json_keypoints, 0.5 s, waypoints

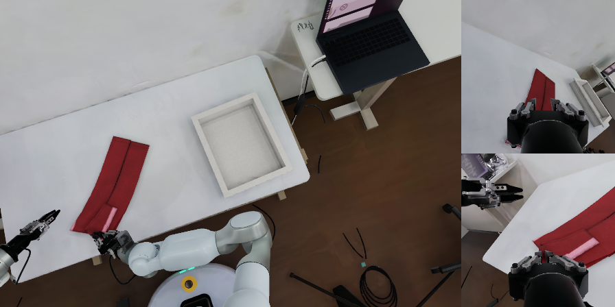R 413 208 59, 55 65 -53, 45 -76 -46, 11. L 511 280 159, 54 -69 -48, -33 -70 63, 35. Camera 167 -247 1382, 26 -8 -96, -34 -94 -1
{"right": {"points": [347.3, 130.1, 122.9, 406.0, 219.4, 66.2, 420.0, 195.6, 51.7]}, "left": {"points": [446.0, 363.0, 217.2, 501.9, 261.0, 176.7, 520.0, 299.5, 142.0]}}

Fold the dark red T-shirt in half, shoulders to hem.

{"right": {"points": [419.5, 65.7, 214.7, 474.0, 160.5, 163.1, 484.7, 140.1, 145.2]}, "left": {"points": [446.0, 363.1, 217.0, 501.6, 260.8, 176.9, 520.0, 299.8, 141.6]}}
